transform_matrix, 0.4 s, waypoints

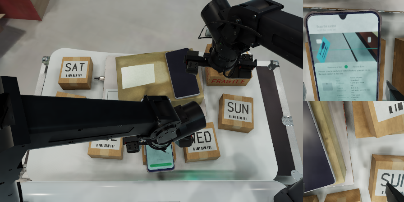R 343 -167 147, 17 -1 -98, -11 -99 -1, 87. L 180 -17 72, 18 2 -98, 11 -99 0, 88. Camera 3 -1 704, 42 0 -91, 0 -100 0
right matrix: 0.978 -0.112 0.173 0.343 -0.111 -0.994 -0.014 -0.167 0.174 -0.005 -0.985 0.147; gripper: 0.087
left matrix: 0.978 0.110 0.179 0.180 0.108 -0.994 0.018 -0.017 0.180 0.002 -0.984 0.072; gripper: 0.088

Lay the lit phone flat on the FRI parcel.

right matrix: 0.978 -0.113 0.173 0.343 -0.112 -0.994 -0.016 -0.167 0.174 -0.004 -0.985 0.147; gripper: 0.088
left matrix: 0.977 0.116 0.181 0.182 0.117 -0.993 0.009 -0.018 0.181 0.012 -0.983 0.059
